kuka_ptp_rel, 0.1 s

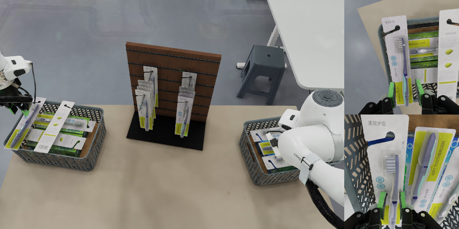R joints 14 5 -17 -118 -11 123 -94, 571 -476 125, 3 -17 -98, 99 15 0, 21. L joints 15 30 -13 -65 8 96 14, 704 497 203, 0 1 -100, -17 -99 -1, 35. Camera 146 5 956, 59 -4 -81, -2 -100 3

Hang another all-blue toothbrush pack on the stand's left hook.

R: PTP_REL {A1 0.03, A2 -0.70, A3 0.14, A4 0.86, A5 -0.06, A6 -1.57, A7 -0.09}
R: GRIP(0.0)
L: GRIP(35.3)
